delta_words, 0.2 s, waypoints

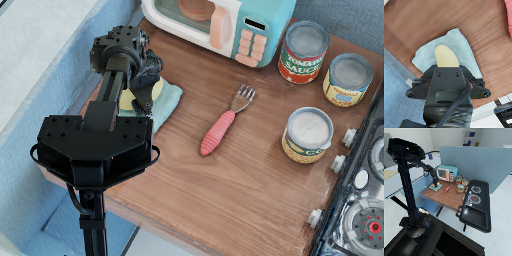R -85 862 450, -2 100 0, 44 0 -90, 34. Camera 887, 0 91 42, 100 0 0

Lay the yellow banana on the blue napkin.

R down 1 tipaway 0 close 7
